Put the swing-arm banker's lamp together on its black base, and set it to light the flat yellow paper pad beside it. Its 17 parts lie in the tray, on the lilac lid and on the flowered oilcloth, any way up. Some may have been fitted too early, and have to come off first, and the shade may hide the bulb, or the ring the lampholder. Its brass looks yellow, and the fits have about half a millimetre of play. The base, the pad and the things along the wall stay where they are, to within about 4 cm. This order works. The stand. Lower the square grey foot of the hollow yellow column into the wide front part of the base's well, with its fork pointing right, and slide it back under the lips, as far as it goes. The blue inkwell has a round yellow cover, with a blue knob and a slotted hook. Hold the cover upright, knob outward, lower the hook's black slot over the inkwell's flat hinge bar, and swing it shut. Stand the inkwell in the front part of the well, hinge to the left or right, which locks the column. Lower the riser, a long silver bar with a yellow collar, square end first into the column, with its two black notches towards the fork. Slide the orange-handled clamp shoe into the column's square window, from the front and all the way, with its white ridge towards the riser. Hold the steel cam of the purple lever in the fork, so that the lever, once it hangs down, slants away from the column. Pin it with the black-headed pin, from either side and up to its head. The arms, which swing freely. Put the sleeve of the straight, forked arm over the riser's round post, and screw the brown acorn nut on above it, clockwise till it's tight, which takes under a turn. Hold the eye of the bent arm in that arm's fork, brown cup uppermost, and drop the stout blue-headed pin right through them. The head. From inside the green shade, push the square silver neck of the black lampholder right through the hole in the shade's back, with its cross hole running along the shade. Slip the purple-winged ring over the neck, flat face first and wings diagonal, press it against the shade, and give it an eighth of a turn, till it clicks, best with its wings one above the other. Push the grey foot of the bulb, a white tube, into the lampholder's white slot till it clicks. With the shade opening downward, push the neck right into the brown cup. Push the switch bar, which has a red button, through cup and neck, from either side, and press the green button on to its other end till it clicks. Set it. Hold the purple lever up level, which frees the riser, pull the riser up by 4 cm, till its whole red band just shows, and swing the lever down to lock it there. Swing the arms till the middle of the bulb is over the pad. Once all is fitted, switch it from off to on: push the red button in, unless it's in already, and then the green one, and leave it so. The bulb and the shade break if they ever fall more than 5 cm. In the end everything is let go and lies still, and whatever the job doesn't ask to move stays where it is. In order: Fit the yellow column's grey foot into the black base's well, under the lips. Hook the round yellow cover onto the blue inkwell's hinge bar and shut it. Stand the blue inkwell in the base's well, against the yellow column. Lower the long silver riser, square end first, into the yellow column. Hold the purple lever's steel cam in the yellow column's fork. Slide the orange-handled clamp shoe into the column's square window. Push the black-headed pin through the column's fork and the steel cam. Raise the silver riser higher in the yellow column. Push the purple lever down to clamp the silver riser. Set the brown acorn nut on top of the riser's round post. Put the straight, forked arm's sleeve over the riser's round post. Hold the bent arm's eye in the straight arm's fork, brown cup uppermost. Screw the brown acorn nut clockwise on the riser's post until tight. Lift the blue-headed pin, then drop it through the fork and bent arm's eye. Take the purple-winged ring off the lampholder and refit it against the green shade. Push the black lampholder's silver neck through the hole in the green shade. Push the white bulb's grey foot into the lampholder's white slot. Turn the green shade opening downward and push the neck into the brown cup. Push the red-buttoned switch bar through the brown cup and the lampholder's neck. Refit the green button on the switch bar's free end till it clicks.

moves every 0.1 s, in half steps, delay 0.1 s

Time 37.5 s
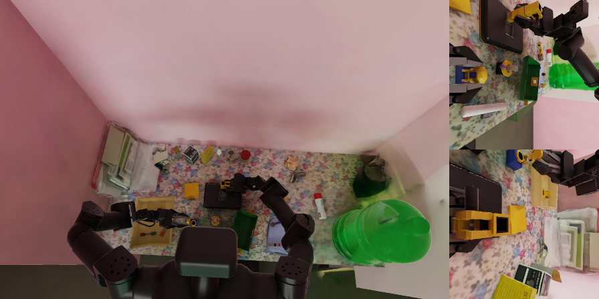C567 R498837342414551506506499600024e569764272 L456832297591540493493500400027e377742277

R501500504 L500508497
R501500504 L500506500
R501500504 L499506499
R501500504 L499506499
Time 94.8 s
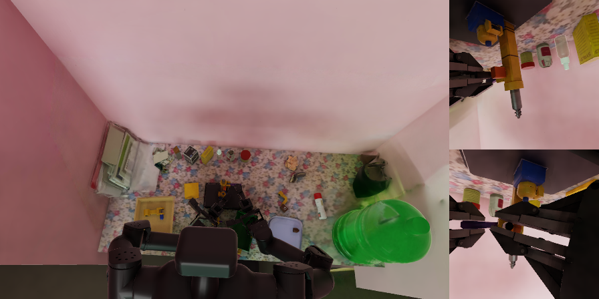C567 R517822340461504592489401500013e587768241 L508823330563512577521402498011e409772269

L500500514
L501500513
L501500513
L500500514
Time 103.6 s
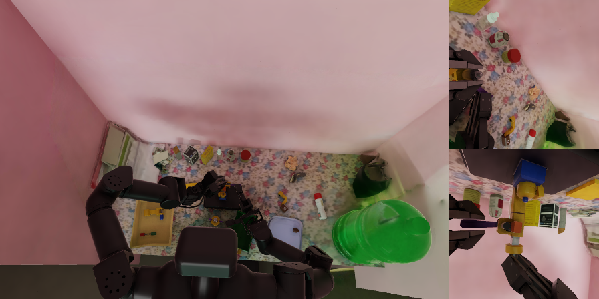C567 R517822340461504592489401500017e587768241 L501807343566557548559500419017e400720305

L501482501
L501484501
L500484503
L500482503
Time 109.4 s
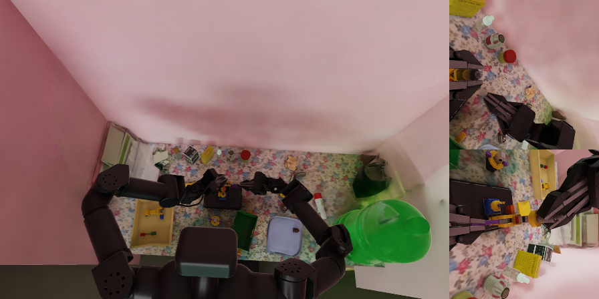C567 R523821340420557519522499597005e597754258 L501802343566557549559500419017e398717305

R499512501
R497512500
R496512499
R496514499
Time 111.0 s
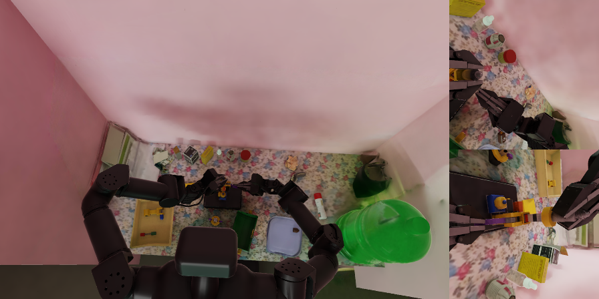C567 R520830341420557519523499597005e591758260 L501802343566557549559500419017e398717305

R494514497
R494514497
R493514499
R494514497
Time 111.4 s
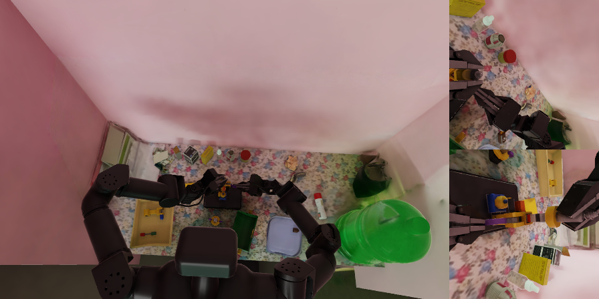C567 R519832341420557519523499597005e590759261 L501802343566557549559500419017e398717305

R492512497
R492512497
R492510497
R492510497
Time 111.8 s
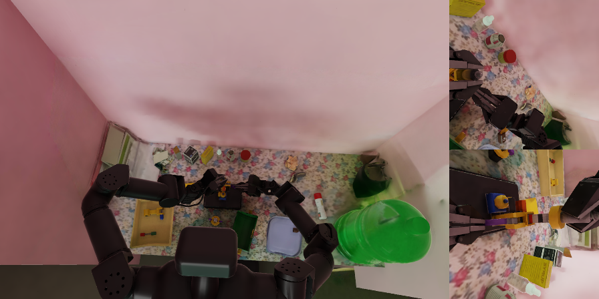C567 R518834341420557519523499597005e588760261 L501802343566557549559500419017e398717305

R490512499
R490510499
R490510499
R489508500
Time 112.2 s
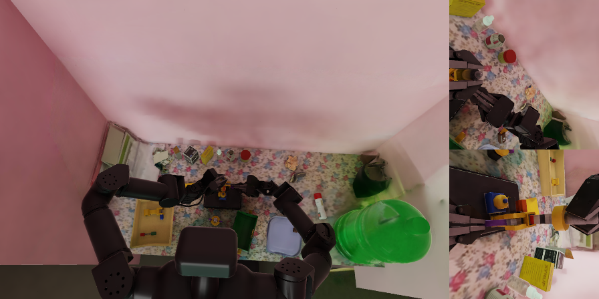C567 R516836341420557519523499597005e586761262 L501801343566557549559500419017e398717305

R489506500
R489506500
R489506500
R487504499
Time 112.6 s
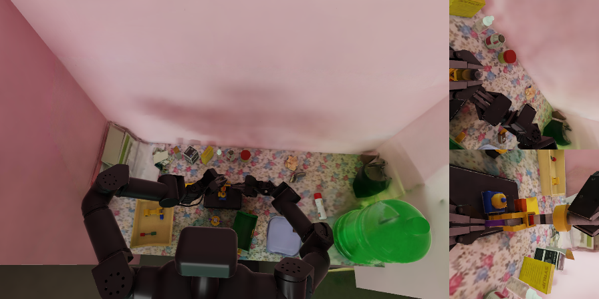C567 R514837342420557519523499597005e585762263 L501802343566557549559500419017e398717305

R484504499
R482504499
R482504499
R480502497
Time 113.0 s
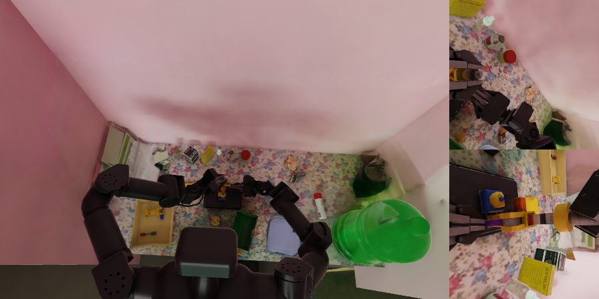C567 R512838342421558519523499597005e584762263 L501802343566557549559500419017e398717305

R477500497
R477500497
R482498496
R489496497
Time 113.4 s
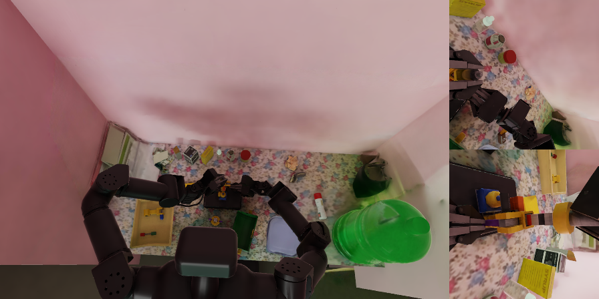C567 R510839342421558519523499597005e582763263 L501802343566557549559500419017e398717305

R493496499
R493498499
R494498497
R496498499
R496498499
R496496499
R496498499
R496498499
R496498499
R496498499
R496498499
R496498499
R496498499
R496498499
R496498499
R524496493 L500500500500500500514
R552496490499498499500 L499498499500500500514
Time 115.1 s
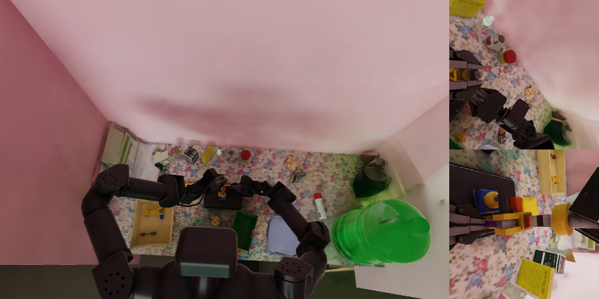C567 R509838341420557519522499597005e583762263 L501801343566557549559500419018e398717304

R573500477497500492533 L487488490500500500512
R578500467497500486533 L470482482
R573498460497498486523 L460482480
R572500459497498483507 L446498480497502508500
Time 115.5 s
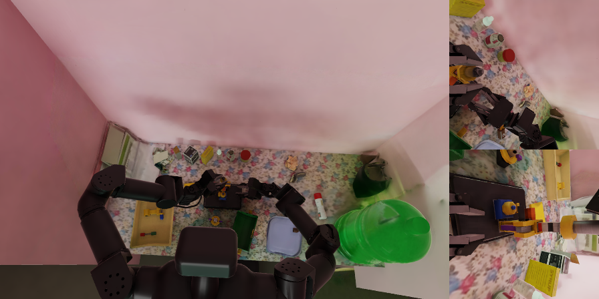C567 R522836336423562516520499598036e592758259 L498797340567556548558500419029e394714303

R573502457497498483500 L436512479496506516500
R572500456499498484500 L431516482493506518500
R573500457496498484500 L431520482492506520506
R572500456496498484500 L426526483493506521506
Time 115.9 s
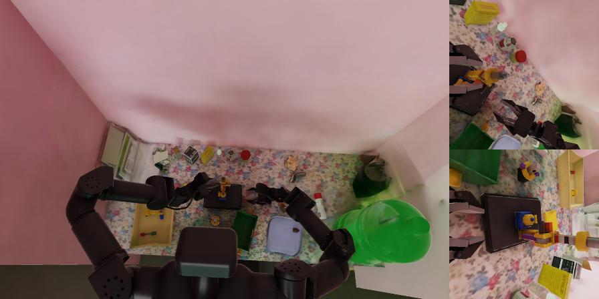C567 R535835328429570514518499598037e601751253 L487800335563566541553502415031e387709299

R572500459497498483500 L424530483493508521505
R573500457497498483500 L424528483493508521500
R573498457499498484500 L424528483492508523500
R573500457499498484500 L428528482492508523500
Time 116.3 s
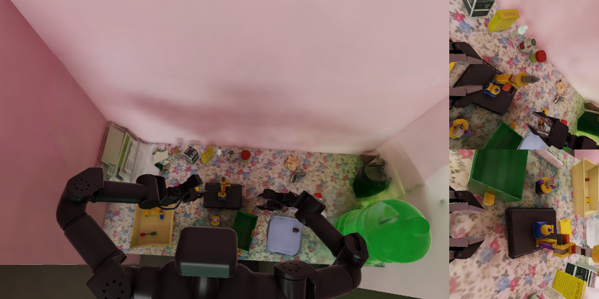C567 R547834320436576511515498599037e608744248 L473806331555577533546505411035e383704295

R572500456496498484500 L426528483494508523500
R572498456496498484500 L426528480493510521500
R572498456497498483500 L425528479492508523500
R572498456497498483500 L425528482492508523500
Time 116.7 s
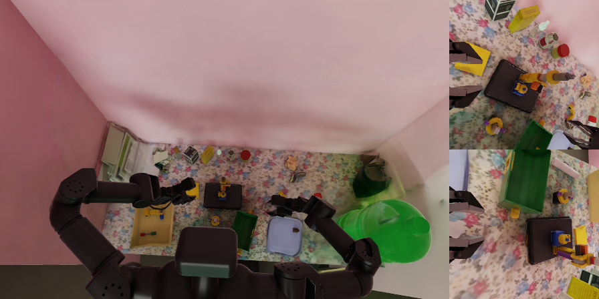C567 R558834313443582509513499599037e613737243 L461810327547585526539506408035e381700293

R572498456499498484500 L426528480493510521500
R573496457499498484500 L424530483493508521500
R573496455496498484500 L425530482492508523500
R572496456496498484500 L425528482492508523500
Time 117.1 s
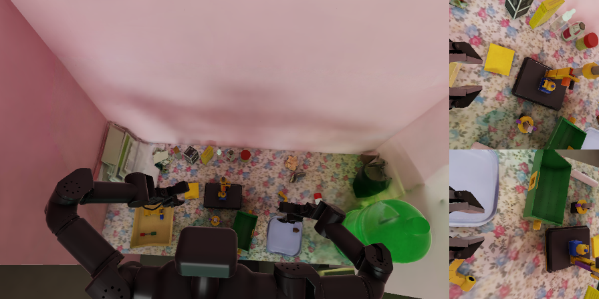C567 R571833305451587507511498599037e617728239 L447816323536592518531506405035e380697292

R572498456497498483500 L426528480492508523500
R572496456497498483500 L425530479492508523500
R571496455496498484500 L425530479492510523500
R571496457499498484500 L425528479492510523500
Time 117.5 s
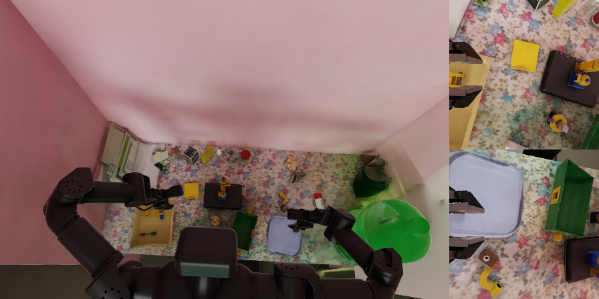C567 R584832296460591504509499600037e619721235 L434821319523597510523505403035e381696293

R559504463499498487500 L425528479493510524500
R548510469497498489500 L428528479493508521500
R540512474499498490500 L438524480493506518500e492516494
R534510480499500490500 L449520483494504514500e486518492
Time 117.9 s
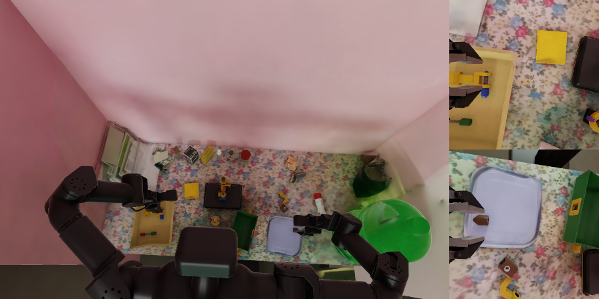C567 R593832290466594502506500600037e620716233 L421826315509600504515503401035e382695294

R524506487497502494500 L466522486496502510500
R514502494 L469522489497502508500
R511500497 L472520489497502508500
R508500497 L476518490497502506500
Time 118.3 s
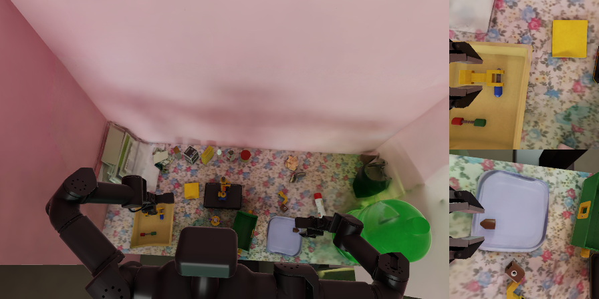C567 R595833288469595502506500600037e620716232 L415829313503600502513501401035e381698294

R508500497 L480516492497502506500e489520492
R507500499 L480514492497500506500e487520490
R508500500 L483512492
R507500499 L483512492499500504500
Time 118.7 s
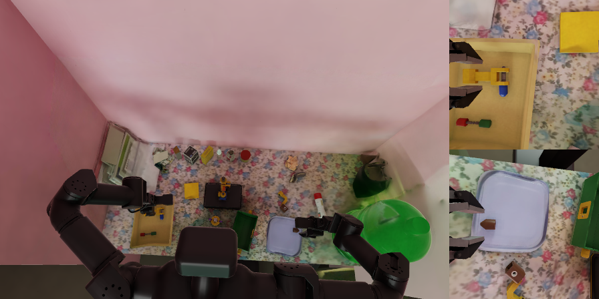C567 R595834288469595501506500600037e620716232 L412832312499600500511501401035e381701293

R507500499 L483512492
R507498499 L486508494
R506498500 L490506496
R506500500 L494504497
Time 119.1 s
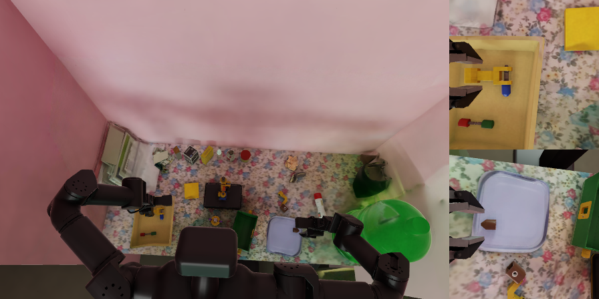C567 R596833288469595501506501600037e620716232 L410833312498600500510500401035e380701293

R506500500 L494502497
R506500500 L494502497
R506500500 L494502497
R506500500 L494502497
R506500500 L494502497
R504500499 L494502497
R503498500 L494502497
L496502499
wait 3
R494520500501502499500 L496522499
R489536500501504499500 L496540499499500501500
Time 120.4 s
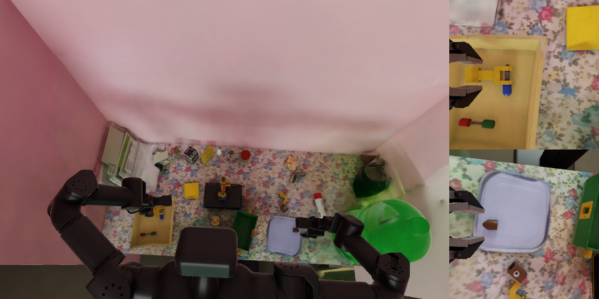C567 R596834288470595502507500600037e620716232 L409834312498600500511500401035e381702293

R484542496 L499544496
R490532496499502501500 L503530497
R493526499 L503524497
R493522499 L504522501
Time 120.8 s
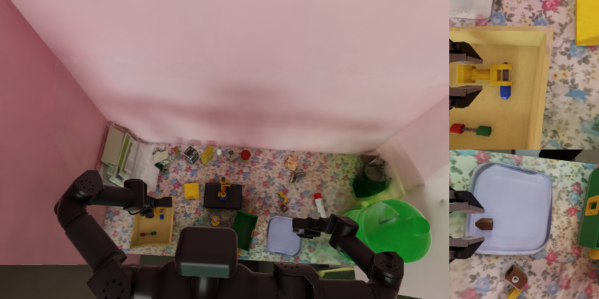C567 R594841288470595503509500600037e619721234 L409841311497600499511500401035e383708295

R493520499 L503520500
R494518497 L503516500
R496518499500502500500 L503514500
R496518499 L504514501
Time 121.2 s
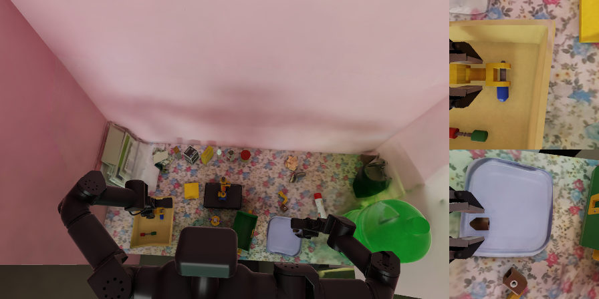C567 R593843288469595503509500600037e618724234 L408844311497600499511499401035e384710296

R494516497 L504516501
R494514497 L504512501
R497508497500500500462 L503506500500502500465
R499504499500500500462 L504502501500502500465
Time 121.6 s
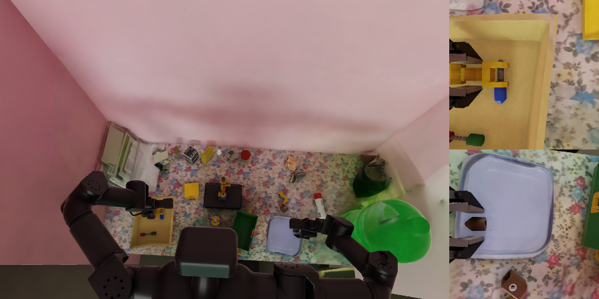C567 R592846288469595503510500599026e618725235 L408847311497600499511499401024e384712297

R501504499500500500474 L504500501500502500476
R501504499500500500479 L503500503500502500481
R499502499500500500479 L503500503500502500481
R499502499500500500479 L501500501501500499481
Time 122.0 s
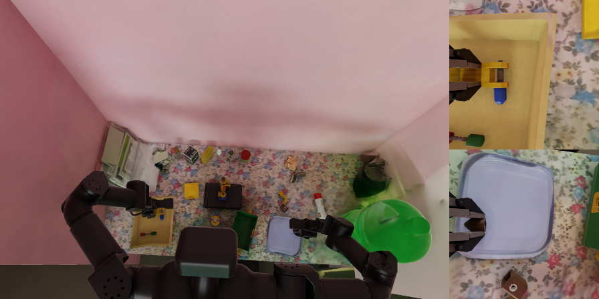C567 R592846288469595503510500599022e618726235 L409847311497600499510499401020e385712297

hold
hold
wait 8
R497474500501498499490 L503472500
R497444500 L503442500
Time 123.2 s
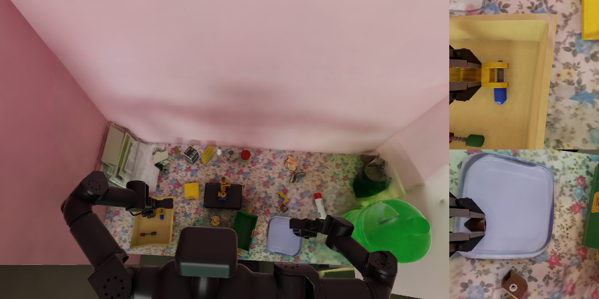C567 R592845288469595503510500600022e618725234 L409846311497600499511499401020e384711296

R487436513513488499490 L513426510500496494490
R476444527523478497490 L524424516497490489490
R465460527527472496490 L537438523494482480490
R466470528528472494490 L545450528494476475490
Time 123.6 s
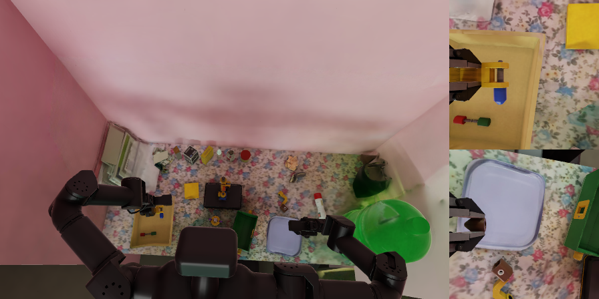C567 R588834292471595512497486599022e620716232 L413832311505600495517494402020e379703292

R463474526527472496490 L550460530494472472490e469498469
R463474526527472496490 L550464530494472472490e473504470
R463474526527472496490 L550468527494472472490
R465474524527470496490 L550468524494474472490
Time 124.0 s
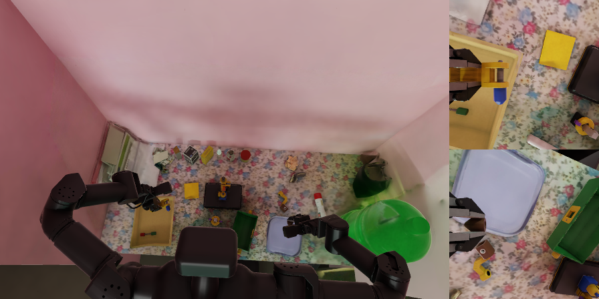C567 R581830297471593523479470593022e620714232 L422826315523597493532485406020e374702287

R465476524527470496490 L548468523493474470490
R465476524527472496490 L548468523493472470490
R463476526528472497490 L547470524493472473490
R463476526528472497490 L548468523493474473490
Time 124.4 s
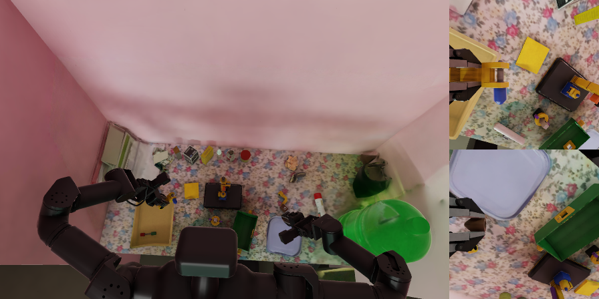C567 R574825302467588535459453578022e620714232 L431820319543590494546472416020e371704284

R465476524527472496490 L550468524491474472490
R460476523525472497490 L548468523491474472490
R460476526527472496490 L548470523491474472490
R462474527527472496490 L547468521491474472490
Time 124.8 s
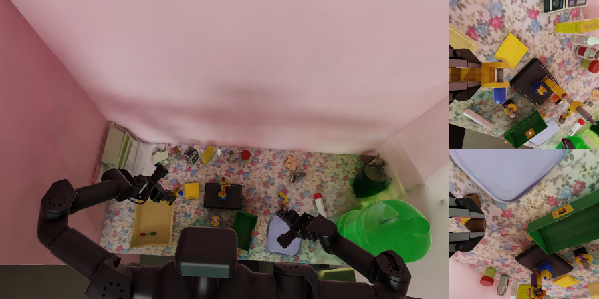C567 R566820307461580546441440555022e620714232 L443812324563577499555455429020e370706282

R460472528528472497490 L547470521493474473490
R460474528528472497490 L547470521493472473490
R460474528528472497490 L548470520491472472490
R460474528528472497490 L548468517491474472490
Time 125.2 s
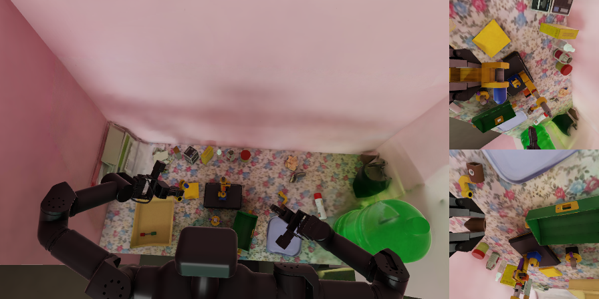C567 R558815312453571552431434528022e620716233 L452806329576564510557440444020e369709280

R462474530527472496490 L548468517491474472490
R463474528528472494490 L548468517491474472490
R466474531530472496490 L548470517491474472490
R465474530528472497490 L548470517491474472490
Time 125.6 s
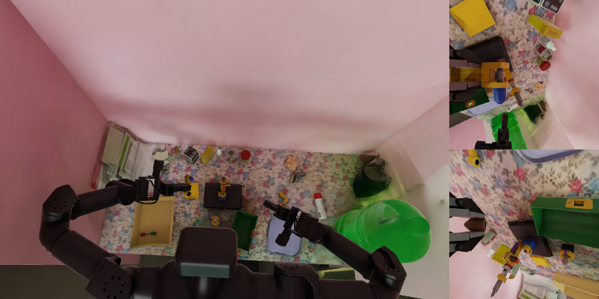C567 R551811316445563554426433503022e619719234 L461800333584550520554427457020e369713280

R465474530528474497490 L550470515491476472490
R465474530530474496490 L551470514491476472490
R465474530528472494490 L552470515491476472490
R466474531527472496490 L552470513491476472490
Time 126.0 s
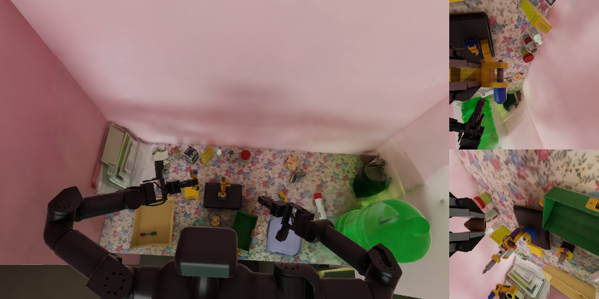C567 R543806321434553553427438471022e618724237 L471793339587533537544414474020e370718281

R465472533530474496490 L554468514491476472490
R466474531530474496490 L554470511490476470490
R463474531528472497490 L554474511490476470490
R465474533528472497490 L554480511490476470490
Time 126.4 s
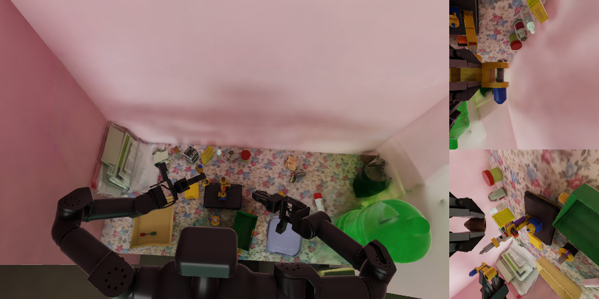C567 R535802326425545548434449445022e616728240 L480787343583518552529405486020e375724284

R465472533530474496490 L555488513491476472490
R466472531530474496490 L557494511491476472490
R465472530530474496490 L555498510490476470490
R465472533530474496490 L555500510490476470490
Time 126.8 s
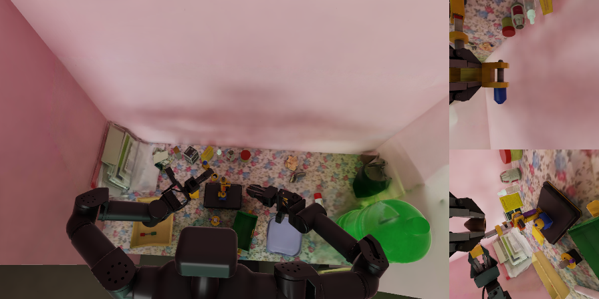C567 R529798330418539541445462426022e614733244 L488785347576507565514401495020e381733287

R465472533528472497490 L544516507493480479490
R465472533528472497490 L534528503494486483490
R480480523517486497490 L518522501497494492490
R482484518516488499490 L508508500
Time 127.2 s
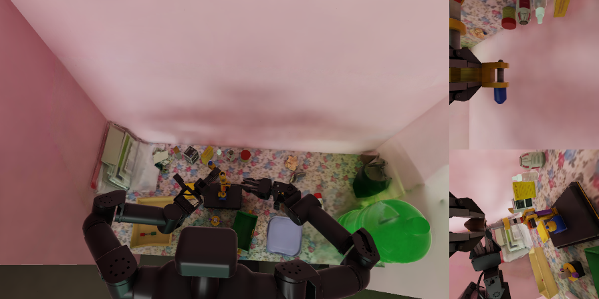C567 R521793335411534532460479411022e611738250 L495789348567501574500400501020e390744289

R480486517518484496490
R477482520518484499490 L503496500e497508492
R487486516511492500490 L503494500e497510492
R490492513507494499490
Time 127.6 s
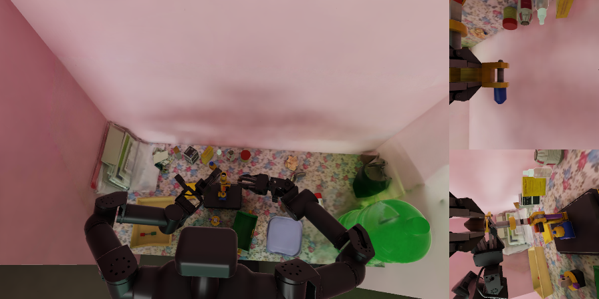C567 R518790337409532526469489406022e609740253 L495789349568500574500400501020e391745288

R490492510508492497490
R489490511510490499490
R489490511510492499490
R489490511510492499490
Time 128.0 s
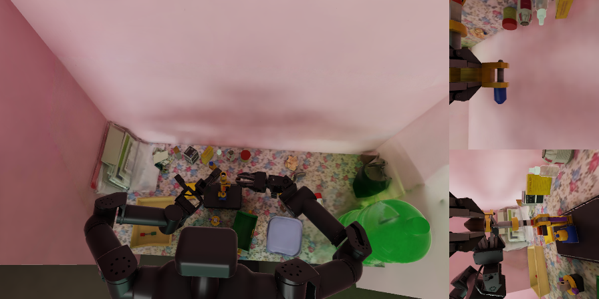C567 R516789339408532522475495403022e607741256 L495789349567500574500400501020e391746288

R489490511510492499490
R493494510507494499490
R497496506
R500498506
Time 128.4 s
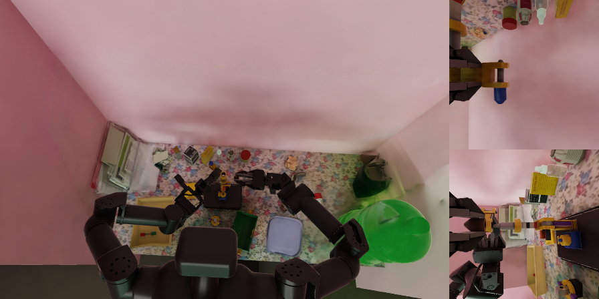C567 R514788340407532519479499402022e606742258 L495788349567500574500400500020e391746288

R500498503
R500498503
R500498503
R500496503
R500496503
R500498503
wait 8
L500504500
L500506500
L500508500
L501506499
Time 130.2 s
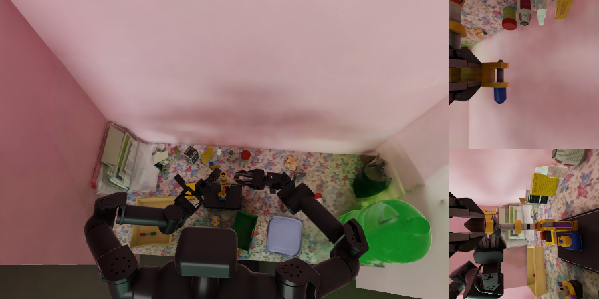C567 R514788340407532519479500402022e605742258 L495789349567500574500400500020e391746288

L503508500
L503508500
L501508499
L501508499
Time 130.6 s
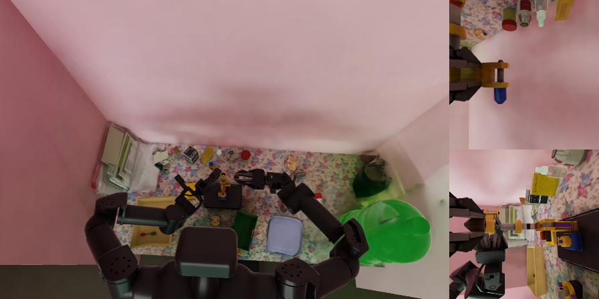C567 R514788340407532519479500402022e605742258 L495790349567500574499400500020e391747287

L501510499
L503510497
L503510497
L501510499
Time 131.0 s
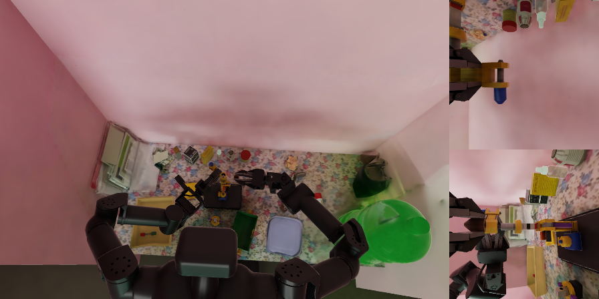C567 R514788340407532519479500402022e605742258 L495791349567500574499400500020e391747287

L501510499
L501510499
L501510499
L501512499
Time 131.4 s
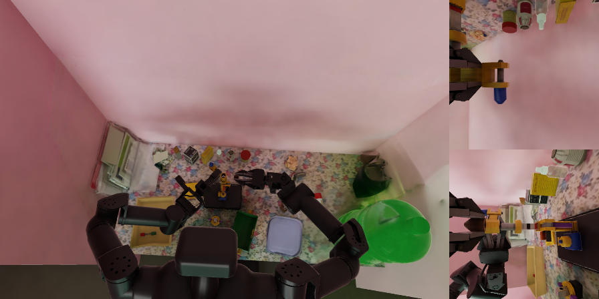C567 R514788340407532519479500402022e605742258 L495792349567500574499400500020e392748287

L501514499
L501518499
L501514499
L501514499
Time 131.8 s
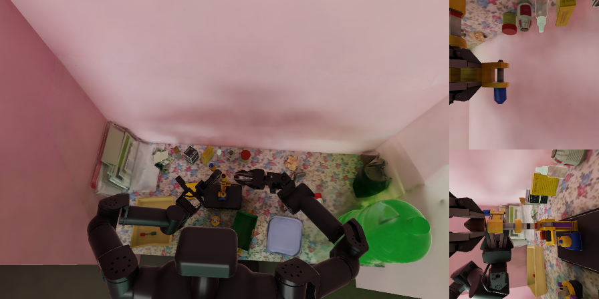C567 R514788340407532519479500402022e605742258 L495794349567500574499400500020e393749287

L501516499
L501516499
L501516499
L501516499
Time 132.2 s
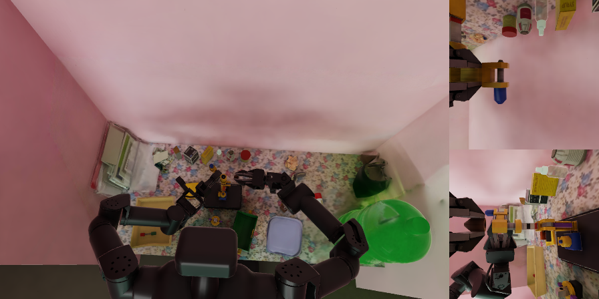C567 R514788340407532519479500402022e605742258 L495797349567500574499400500020e393750287

L501516499
L501516499
L501518499
L501518499
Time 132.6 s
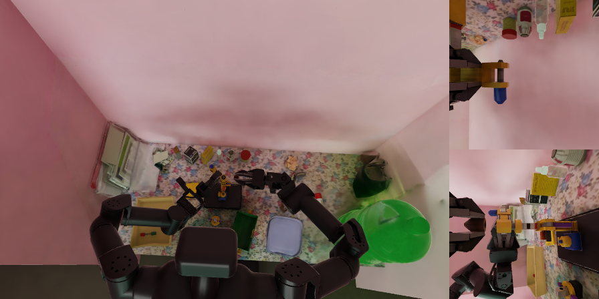C567 R514788340407532519479500402022e605742258 L495799349567499574499400500020e394751287

L501512499
L501506499
hold
hold
